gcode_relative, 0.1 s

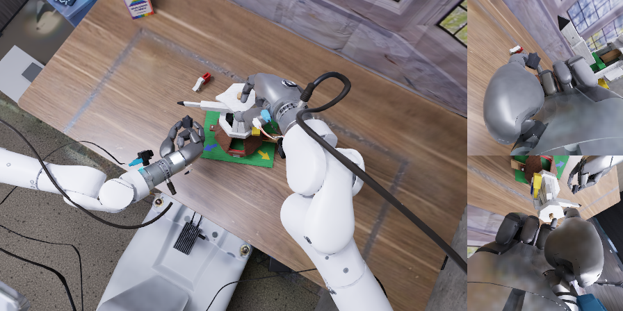R 538 -33 369, -19 40 -89, -98 -13 15, 25, tips -36 -149 236, -34 -181 237, -13 -152 139, 9 -147 136, 26 -157 126. L 499 116 155, 85 48 -19, 48 -88 -8, 25, tips -35 142 237, -35 177 238, -12 143 142, 9 141 144, 23 151 131. Camera 318 -134 956, 20 11 -97, 48 -88 0

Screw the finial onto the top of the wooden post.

T1 G91 G1 X-4.7 Y4.1 Z-2.0 A-2.3 B0.6 C1.9 S31.8
T1 M100 (index) -0.4 -1.1 0.3
T2 G91 G1 X-7.8 Y-10.4 Z7.6 A1.5 B-2.2 C-0.6 S0.0
